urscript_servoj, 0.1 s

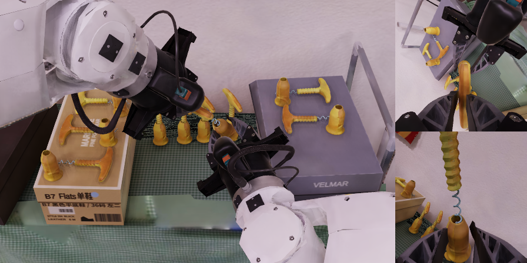R joints 15 -55 -33 -114 79 4 -59, 560 -13 200, 95 29 -9, 30 -80 53, 29. L joints -61 -65 53 -94 -54 -2 -39, 516 39 290, 47 -40 -79, -63 47 -62, 13. Camera 14 5 728, 71 3 -70, 3 -100 -2
servoj([0.2550, -0.9577, -0.5725, -1.9924, 1.3781, 0.0695, -1.0363]) # right
rq_move(171) # right
servoj([-1.0698, -1.1299, 0.9186, -1.6478, -0.9373, -0.0276, -0.6823]) # left
rq_move(218) # left

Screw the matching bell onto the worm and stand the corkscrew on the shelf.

rq_move(255) # right
servoj([-1.0526, -1.1332, 0.9158, -1.6412, -0.9324, -0.0364, -0.6693]) # left
rq_move(255) # left
